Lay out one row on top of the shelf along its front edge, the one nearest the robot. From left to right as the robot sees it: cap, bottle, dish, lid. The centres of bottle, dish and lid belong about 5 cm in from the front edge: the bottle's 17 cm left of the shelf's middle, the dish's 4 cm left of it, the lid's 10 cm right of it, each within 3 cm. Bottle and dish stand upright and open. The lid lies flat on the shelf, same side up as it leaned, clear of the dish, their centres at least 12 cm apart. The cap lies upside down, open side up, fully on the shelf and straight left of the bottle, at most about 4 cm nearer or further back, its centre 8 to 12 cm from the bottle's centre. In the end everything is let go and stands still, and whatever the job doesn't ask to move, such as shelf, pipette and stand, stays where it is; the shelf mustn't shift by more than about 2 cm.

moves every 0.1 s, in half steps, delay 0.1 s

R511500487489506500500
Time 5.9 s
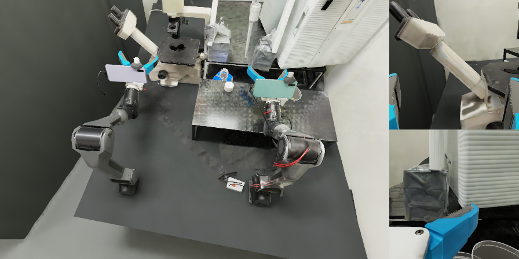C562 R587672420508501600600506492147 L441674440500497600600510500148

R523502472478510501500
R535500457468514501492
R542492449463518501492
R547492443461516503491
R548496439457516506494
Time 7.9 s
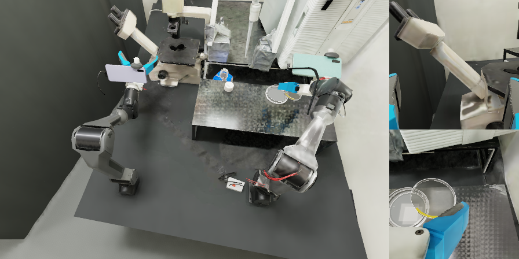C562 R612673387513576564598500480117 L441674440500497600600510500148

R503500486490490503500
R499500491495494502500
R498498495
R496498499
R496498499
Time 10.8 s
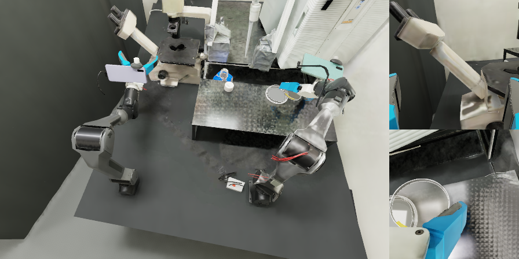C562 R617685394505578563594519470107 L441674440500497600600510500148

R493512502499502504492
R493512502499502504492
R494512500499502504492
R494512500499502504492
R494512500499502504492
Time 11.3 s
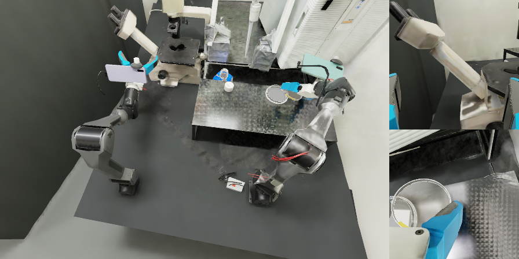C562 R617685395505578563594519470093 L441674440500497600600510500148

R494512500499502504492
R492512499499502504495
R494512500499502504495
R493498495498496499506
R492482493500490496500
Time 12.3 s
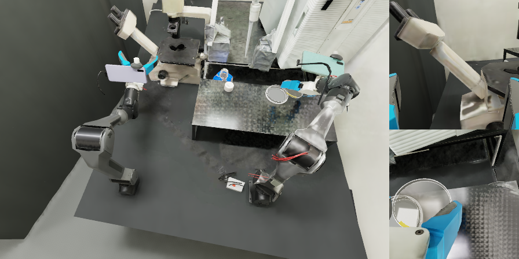C562 R615679394503577563597514478093 L441674440500497600600510500148

R501470496503494492500
R501476498504498495500
R501480498504498495500
R501482496
R501482496
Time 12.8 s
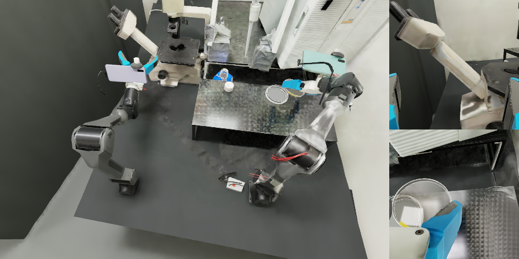C562 R615678394502577564597513481093 L441674440500497600600510500148

R501482496
R501482498
R501482498
R501486498
R501486498
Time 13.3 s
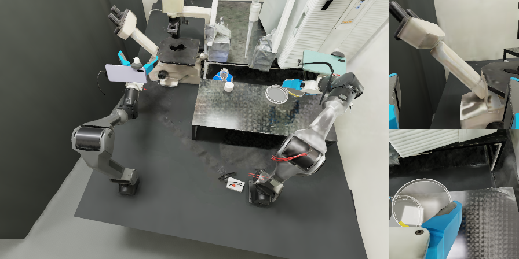C562 R616677393503577564597512481093 L441674440500497600600510500148

R501486498
R501486498
R501486498
R501486498
R500488500
R500492500
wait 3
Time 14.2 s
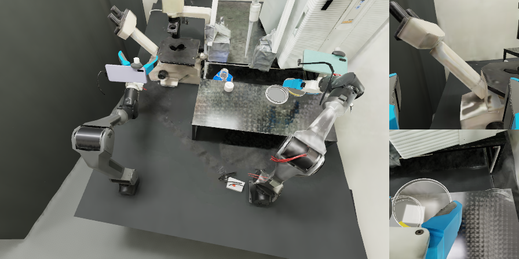C562 R616676393504576565598511481093 L441674440500497600600510500148

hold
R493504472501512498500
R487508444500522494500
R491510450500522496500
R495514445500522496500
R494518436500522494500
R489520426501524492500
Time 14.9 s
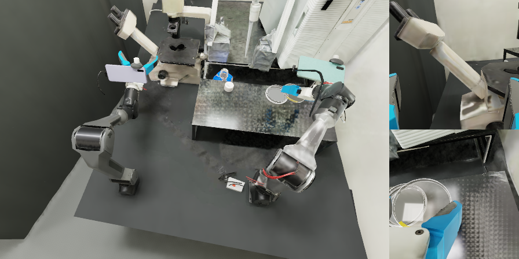C562 R612676382514575564595508470093 L441674440500497600600510500148

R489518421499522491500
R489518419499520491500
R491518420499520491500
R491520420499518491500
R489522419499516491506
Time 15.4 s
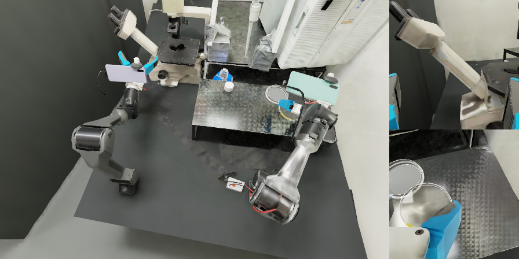C562 R608678365527574562590502457089 L441674440500497600600510500148

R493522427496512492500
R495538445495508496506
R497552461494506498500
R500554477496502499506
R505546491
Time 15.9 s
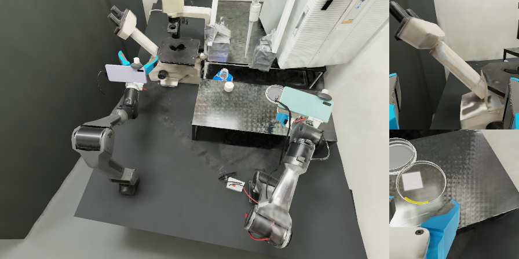C562 R605685353532574559588499453083 L441674440500497600600510500148

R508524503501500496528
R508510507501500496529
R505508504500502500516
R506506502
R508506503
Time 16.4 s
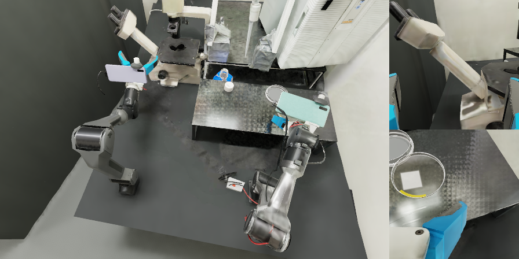C562 R605688353533574559588499453110 L441674440500497600600510500148

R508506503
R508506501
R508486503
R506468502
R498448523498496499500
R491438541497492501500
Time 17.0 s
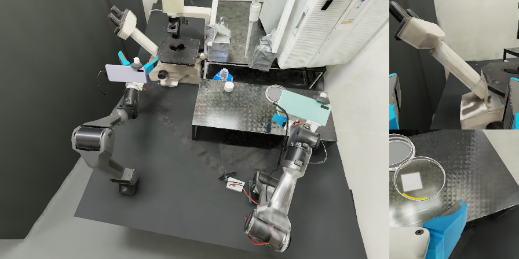C562 R605682354533572561588499453110 L441674440500497600600510500148

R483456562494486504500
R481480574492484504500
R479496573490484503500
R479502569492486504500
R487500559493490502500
